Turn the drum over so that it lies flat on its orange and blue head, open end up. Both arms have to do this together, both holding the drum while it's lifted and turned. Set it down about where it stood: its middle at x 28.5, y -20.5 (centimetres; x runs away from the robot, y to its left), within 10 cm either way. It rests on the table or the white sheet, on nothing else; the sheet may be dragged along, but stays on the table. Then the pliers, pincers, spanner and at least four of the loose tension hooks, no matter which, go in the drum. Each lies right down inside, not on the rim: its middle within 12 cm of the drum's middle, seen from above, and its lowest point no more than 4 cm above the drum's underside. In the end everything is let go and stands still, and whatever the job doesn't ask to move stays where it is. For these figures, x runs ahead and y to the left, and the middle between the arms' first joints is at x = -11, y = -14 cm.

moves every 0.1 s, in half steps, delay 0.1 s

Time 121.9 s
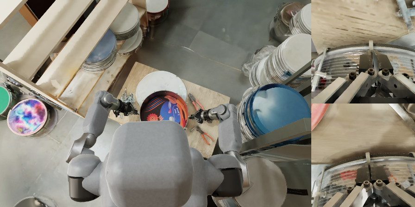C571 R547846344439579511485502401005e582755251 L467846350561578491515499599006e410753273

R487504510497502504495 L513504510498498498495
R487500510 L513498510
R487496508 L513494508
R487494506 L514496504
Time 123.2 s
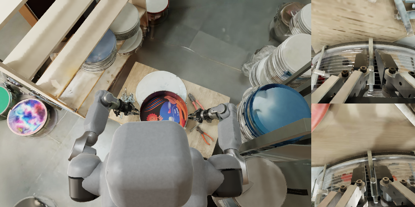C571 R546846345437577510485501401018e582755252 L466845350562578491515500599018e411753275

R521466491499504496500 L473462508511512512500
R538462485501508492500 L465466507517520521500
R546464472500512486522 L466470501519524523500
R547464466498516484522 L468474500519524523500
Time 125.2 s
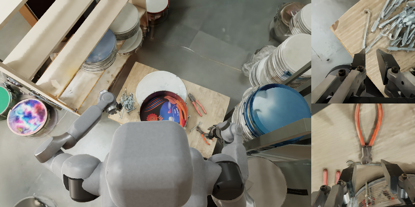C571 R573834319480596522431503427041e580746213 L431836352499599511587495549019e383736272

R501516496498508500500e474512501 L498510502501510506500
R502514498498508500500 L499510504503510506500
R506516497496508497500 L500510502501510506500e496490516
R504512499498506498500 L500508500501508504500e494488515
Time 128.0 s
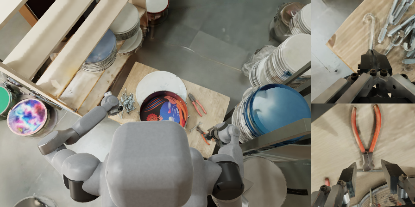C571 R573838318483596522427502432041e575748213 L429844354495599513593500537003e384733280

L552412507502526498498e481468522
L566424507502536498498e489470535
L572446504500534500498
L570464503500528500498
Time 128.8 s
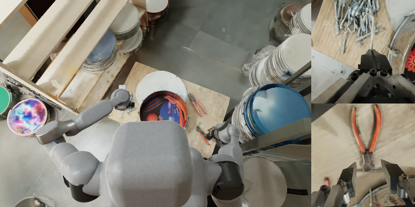C571 R573838318483596522427502432041e575748213 L455825356501599514600499501003e385727291

L542492502500510500498
L542496502500508500498e519486539
L556496503500510502498e530484550
L568492505500514500498
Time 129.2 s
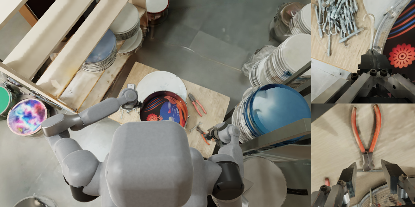C571 R573838318483596522427502432041e575748213 L466823356502599515600499493003e390726298

L542496504500508500498
L530500502500504502498
L532500500500504502498e521478539
L536498501e520470543
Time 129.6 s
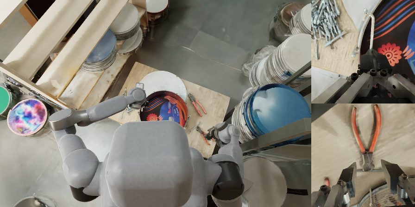C571 R573838318483596522427502432041e575748213 L475823356503599514599499489003e396725304

L521498507502504502498
L520500503
L518500502500504500498
L514500504e511478524
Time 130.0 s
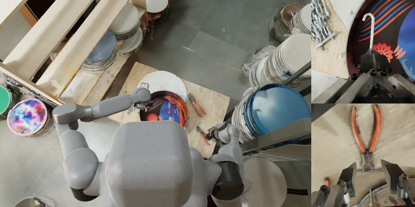C571 R573838318483596522427502432041e575748213 L479823357503599515599499487003e399722310

L514500502e510474528
L512498504
L514498502500502500498
L508500501
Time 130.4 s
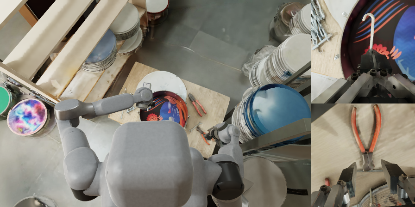C571 R573838318483596522427502432041e575748213 L482822357503599515599499485003e401720313

Le505492509
Le503490508
hold
hold
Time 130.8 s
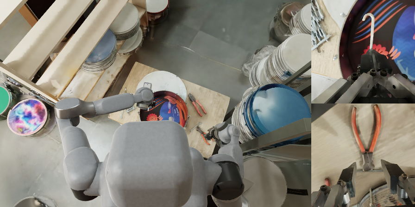C571 R573838318483596522427502432041e575748213 L482823357503599515599499485003e402719314

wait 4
R496516503 L518524500498508500498
R493532507500498500500 L536548501498514500498
R489532509 L533550498498512502498
R489528509 L519558496496512503498e542504518
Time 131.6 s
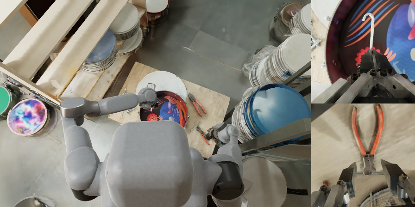C571 R572843318483596521427502431041e574749215 L489829357505599513598498478003e408721316

R489530509 L516566500498514502498e544502520
R489526507 L507560505499512504498
R489524507 L502556502499508504498
R491526509 L504560501
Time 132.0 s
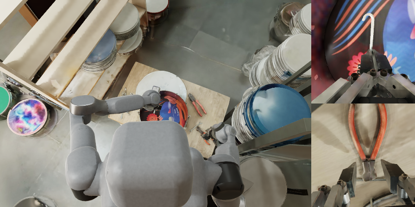C571 R571848320483596521427502431041e573751217 L493840358505599512595499470003e415723318

R491520507 L497552496
R493514505 L494538497e521498509
R495508505500498502460 L496520501500500502514e514488514
R494504503500498502460 L494506503500502502513
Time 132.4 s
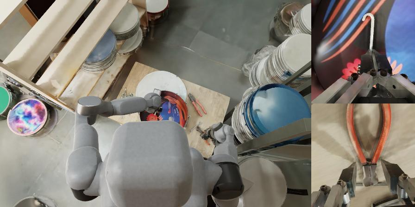C571 R571851320483596521428502431030e572752218 L493848357505599511595499470005e419724319

R496500501500500500470 L496496503500502500511
R496500501500500500475 L496492499
R494474503500500500475 L496486497
R494450503500500500475 L496482497e494480511
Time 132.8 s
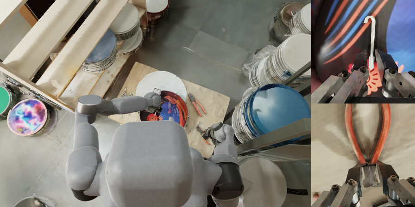C571 R570850320482596520428501431026e573751218 L492847358505599511595499469015e419722320

R491426507502492500490 L494468499502504500500e484468516
R487416506502486500490 L488456502506510499500
R485428508502474498490 L480446499506514497500
R479444507502464498490 L472440498506516497500
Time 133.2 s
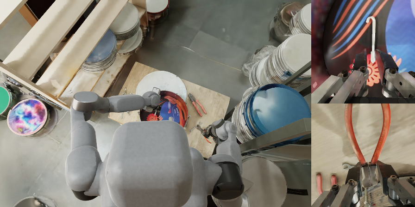C571 R568836321480596519435501424026e579749218 L490839358506599514593499464015e413716322

R477458505500460498490 L464442495506518497500
R475462509500460498490 L460446495504520497500
R468468510502460500490 L450454493504522497500e445430503
R466470512502460500490 L446458497506522497500e447424501
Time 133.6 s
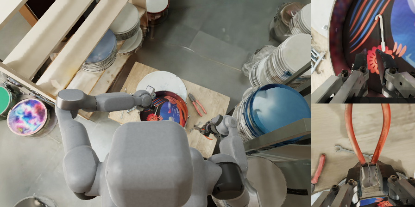C571 R563828321476596512459502409026e590745223 L482828358512598517587498452015e401706321

R460474511500460500490e560480550 L434468495504522499500
R456476512500460500490e567476559 L434474493502524498500
R454478510502458498490 L430482495502524500500
R448480509502460498490 L432488495502522500500e467440492
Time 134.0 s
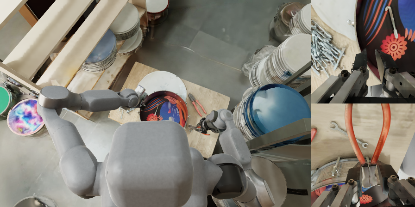C571 R554824322474596505487501401026e600742233 L469822358516597517578498437015e391694319

R440482512500460500490e537488574 L432498495500522502500e480440497
R435482516500460500490e537484586 L429504501499524504500
R437486518502460498490 L435514503499520504500
R427488514502462500490 L441522504499518504500
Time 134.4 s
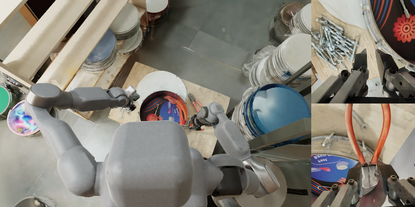C571 R542821324474597497515501401026e605741247 L457823358518597514566499425015e388685318

R444492511502476500490e506496563 L462518501500512502500e509478511
R444494511500480500490e505492567 L469524502499510504500e520482517
R442496512500476498490 L473532502499516504500
R429492515502474500490 L471534504499514504500
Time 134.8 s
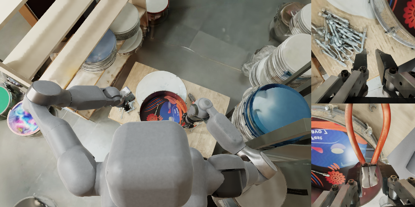C571 R530820326476597493532501405026e604741259 L452827358518598512557499418015e389683319

R450494509500484500490e495494556 L478524501499508504500
R460496509500490500490e505486553 L492520501499506504500
R470498510502490498490 L498524500498506502500e522504515
R465498507500490500490 L496524499e522504515
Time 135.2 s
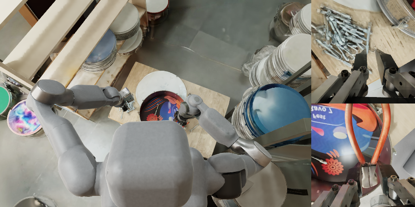C571 R521820328476597491542502409026e602741269 L450832359517598510553500415015e392684321

R467498506500492500490e498488542 L492520501499504504500
R473498506502494500490e508480543 L494516499
R485498506502494500490 L498512498
R485498504 L494512497500502502500
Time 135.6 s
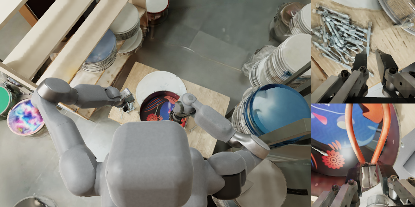C571 R516820328477597490546502411026e601739276 L449835359516598510552500414015e395685323

R483498504500496500490e500486530 L498512498500504500500
R480498501e503484537 L498512498
R487498506500496498490 L496512499500502502500
R492498503 L498508498
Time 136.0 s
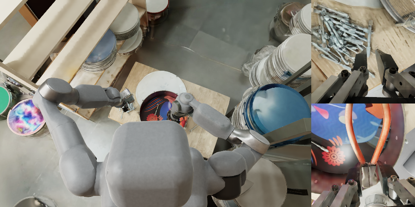C571 R513820329477597489548501412026e601738280 L449837359516598510550500414015e396686324

R494498501 L498504498
Re503492508 L494502497
Re505492509 L496502497
L496502497
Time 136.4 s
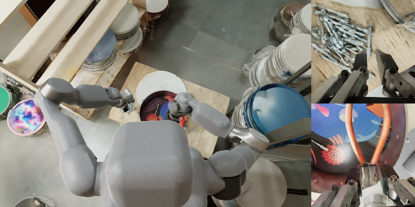C571 R513819329477597489549501413026e601737282 L449837359516598510550500413015e396687324

L496502497
L496502497
hold
hold
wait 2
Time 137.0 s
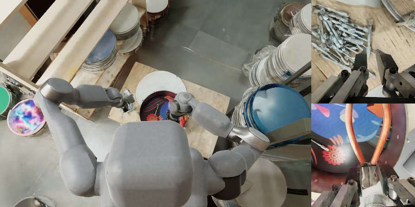C571 R512819329477597489548501412026e600737283 L449837359515598510550501413015e397687324

R479522503500486500490 L504516501498502502500
R461544507500472500490 L508532503496502503500
R469534506500480500490 L508524503
R477540507500480500490 L505522507498500502500
R475556509502470500490e464502540 L507528507496500501500
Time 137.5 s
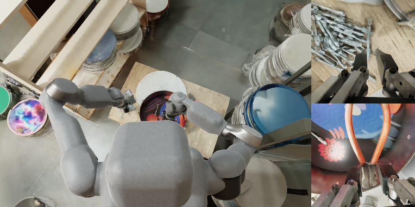C571 R507827330479597486562502422026e594739288 L449843359513599507549500413015e401691326

R473568504500470498490e458504541 L509530505
R481570504500472498490 L505526505
R490548503500482498490 L506516503
R494544499498492498490 L508514503
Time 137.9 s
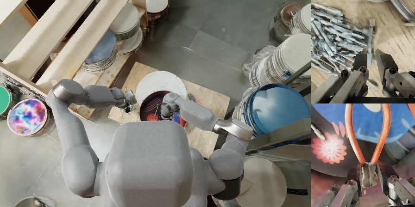C571 R502839331482597482576502435026e587741293 L450848359512599505549499413015e404695326

R494550503500494500490 L509514505
R496544499 L508512503
R501532496 L506508503
R501518496498500498514 L506504503500500500484
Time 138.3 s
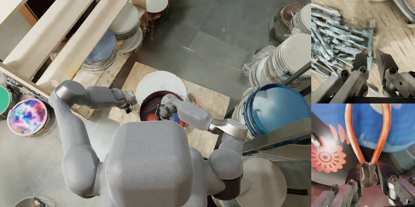C571 R501847332482597482577502436026e583742294 L450851360512599506549499413015e405697326

R501510496500500498512 L508504503500500500485
R498500498500498500510e503492508 L508502503500500500491
R499494496e507490509 L504500503
R509480505501492492500 L504488501
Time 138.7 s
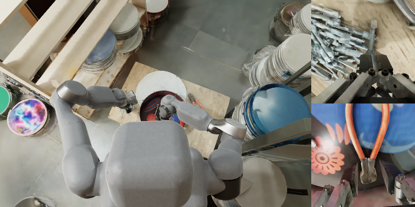C571 R501847331483597482577502437037e583741296 L451851360512599506548499413005e405697327

R515468508502486486500 L504476501
R520458519507478481525 L504462503
R529454524509474479525 L504454503
R536454529509470479518e503454553 L508444501
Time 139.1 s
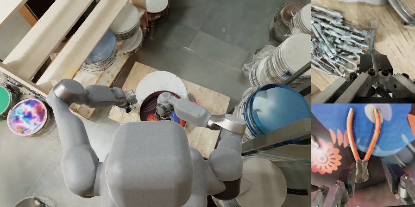C571 R507840334498599483585493447056e582737302 L450845360512599505549499413005e403692326

R546456532509468481506e508446558 L510436499500498498496
R557460538511468481500 L514436500500490498496
R559464538512470483500 L518440498500482498496e486456498
R537476523507480491500 L518460498500488498496e499466504
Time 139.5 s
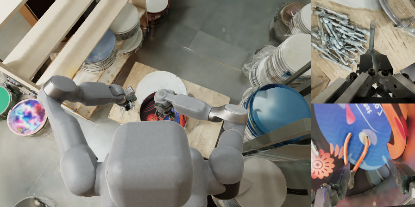C571 R517832341514599492593484466061e584728310 L452833360512599506556499417005e399685326

R539478523507480493500e518448533 L515470496500490500496
R552476531509474491500e525436536 L515470494500484500496
R550478533508478489500 L519472496500488498496
R548482531507480493500 L523476497500488498496e513474510
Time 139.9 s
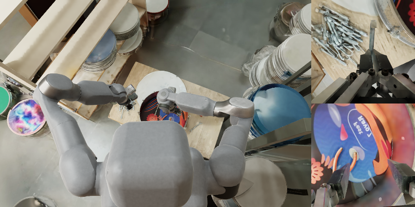C571 R525828346520598499596481479061e589720314 L454827359511599507562499422005e399680326

R554480533509474495500 L525476493500482500496e518472513
R552482531507478495500e531448512 L521478495502488500496
R548486531506478499500e531446512 L525482493500488498496
R557484538508472499500 L531480492500484498496e515486508
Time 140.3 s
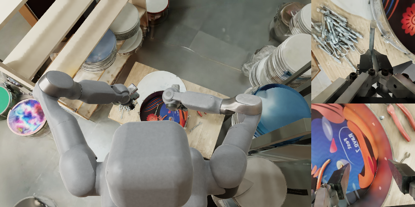C571 R534824352520598507598480495061e595712315 L457824357510599509571499430005e400677327

R558488532506478497500 L531482494500488500496e523482511
R553494529504478501500 L534484490500488500496
R556496536503472504500 L540486487500484500496
R557496530502480500500 L542488487500488498496
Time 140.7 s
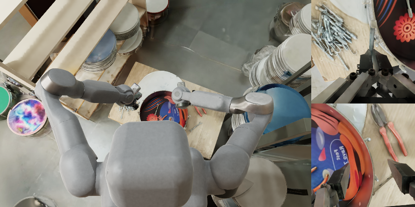C571 R545823360517597515597481513061e603705313 L463821355507599510579500439005e403676329

R555504530502478502500e527462492 L549490484500488498496
R553512537501472508500e527456492 L553490483500484498496e528502514
R559508530500482502500 L549490484500490498496e527498512
R551518527497482504500 L542492486500492500496
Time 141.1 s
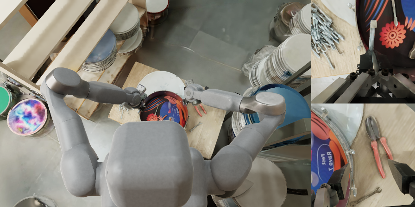C571 R554824366510598518595485528061e608698311 L472819352507599510584500446005e407677331

R537528527495476507500 L546494488500490498496
R549528525496484503500e496468516 L549496484500492498496
R532528518496488503500e484470528 L536496489
R522526515496486499500 L532496490498496498496
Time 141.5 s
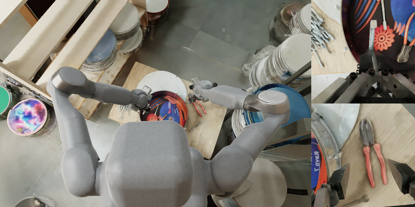C571 R559830370501599515590492542061e609695311 L479818349506599511587500451005e411679332

R515526510498490500500 L525498493e498520498
R511522506498492502500 L519498496e494522497
R510520503498494502500e476482527 L517500496500498498496
R510518503498496500500e471476532 L514498498
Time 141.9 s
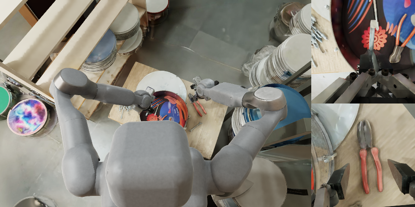C571 R560834371498599513588495547061e606693315 L482818348507599510588499452005e412682332

R511514508498494498500 L514498498500498500496
R509514507498494500500 L516498498
R507514507498494502500 L516498498500496498496e496518497
R506512503e477486521 L510498499e491518495
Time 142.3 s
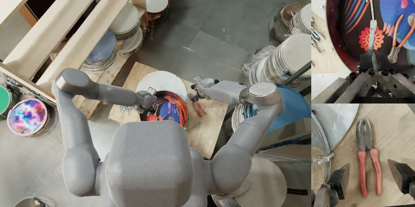C571 R561836373497599512586497551061e602690319 L484818347506599511589499454005e412683332

R506506501e481484520 L506500499
R506500501 L504498501
hold
hold
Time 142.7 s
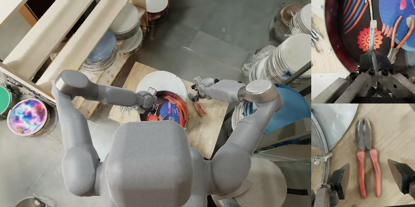C571 R562837373497599511586497551061e600689320 L485818347507599510589499454005e412686332

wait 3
R502516500500500502500 L513526494500496500496
R504530501501500506500 L522554487500492500496
R506536497 L525566481500490500496
R506534497499500504500e483514508 L516568488500490502496e514578486
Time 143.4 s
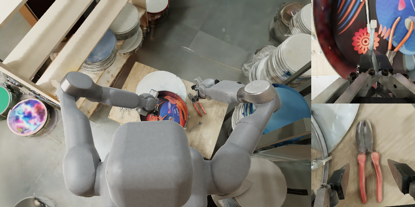C571 R562841373494599512586499551061e599691321 L489826345507599511591499459005e415692331

R500532500e478512511 L511572491500490502496e509584479
R506530501 L513572490498488500496
R502530498 L509572495500492500496
R498530498 L508572499e513566476
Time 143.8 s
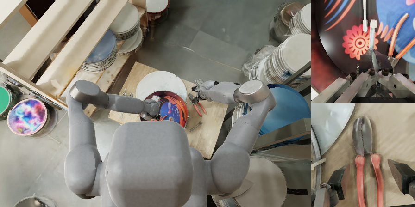C571 R562847374493599512586500551061e596695322 L492840344506599511593499464005e418706328

R498524498 L500558498e503558474
R498516500 L499540496
R498508502500500502460 L499520504500496500514
R498506500500500502460 L502508502500498500513
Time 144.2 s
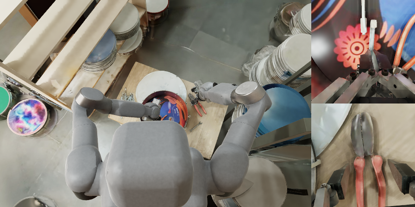C571 R562851374492599512586500552052e594697323 L491849344505599512594500465006e420714325

R500502500500500500460e491496507 L504498501500500500510e489514490
R500502500500500500460e489494509 L502492500e485512488
R500484498500500500460 L498474498
R500464498500500500460 L498458500500498498500
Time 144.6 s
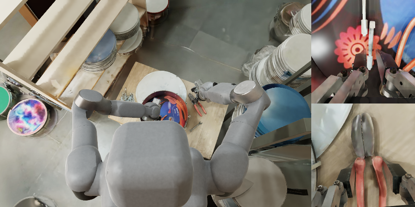C571 R562850373492599512586500551045e594695323 L491847343504599512594500465016e417714324

R496438501 L486430516504492499500
R493420505 L470410528506488501500e443468492
R485408504500496502490 L454414544506486501500e433468487
R482404502500494502490 L445428551506486499500
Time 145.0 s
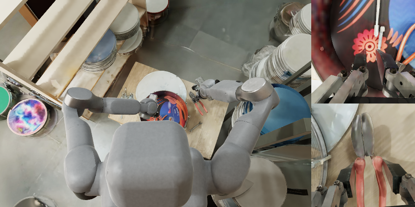C571 R561836373492599511585501552045e598686322 L484831349503599515596501472016e408709323

R475418503502490500490 L440454553506488501500
R470434500502488500490 L445472547504490501500
R468444496500488502490e493448507 L448482543502490498500
R480462499502492500490e486456512 L465488532502492500500e476496487
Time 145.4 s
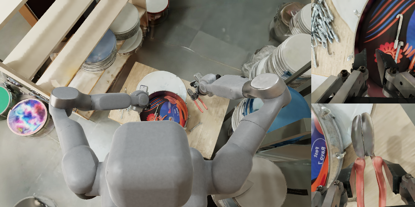C571 R556823372491599511581501558045e601676322 L472824359502598518598502480016e399703321

R474468501502492500490 L463494533504492501500e480500487
R460466495500488500490 L457498537502492498500
R448462495500486500490 L437500548504488501500
R464472499500490500490e472466516 L461498535504492501500
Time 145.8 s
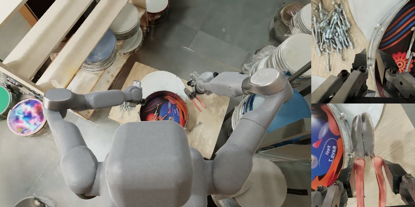C571 R549817371491599511577500564045e597669324 L463823366500598520599502486016e394702318

R460478499500492502490e465466520 L465504534502492500500
R454480496500490500490 L456510543502490498500
R441478492502488500490 L438512552504488501500
R458484494502492500490 L457508535504492503500
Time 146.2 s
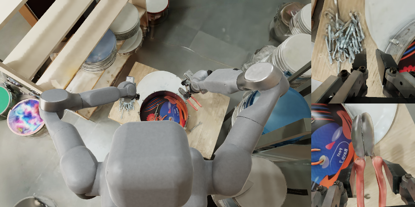C571 R541813370490599510573500568045e591664327 L454825374500597522600502492016e392701317

R456488494500494502490e461480517 L465514532504492501500
R448490495500494500490e451478522 L460522539504490499500
R442488494500492500490 L447526545502490498500
R458492494500494500490 L459520533502492500500
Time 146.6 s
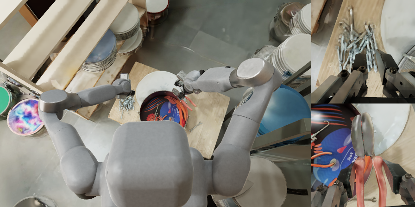C571 R531811369489599510570501571045e585662330 L447828381500597524600501498016e391702316

R466494495 L470522526502492500500
R466496495500496500490e464486513 L483528520502494498500
R464496495e460484513 L483528520502494500500
R474496499 L486522514502494500500
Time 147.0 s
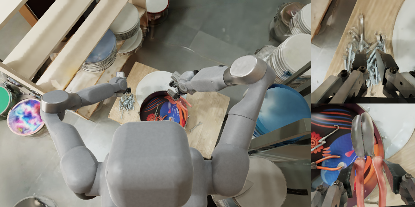C571 R525811368489599509568501573045e579661332 L442833386498597525600501502016e393704316

R482496500 L492518513
R484496498500498500490 L492514511502496500500
R482496498e475488507 L495512509
R482498498e473486506 L495512507500496498500
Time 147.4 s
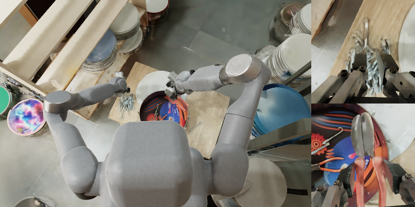C571 R522811367489599509568501573045e576660334 L441836388498596527600501505016e394706316

R486496500 L495512509
R488496500500498500490 L493514509502498500500
R492496501 L497508504
R496498501 L500504500
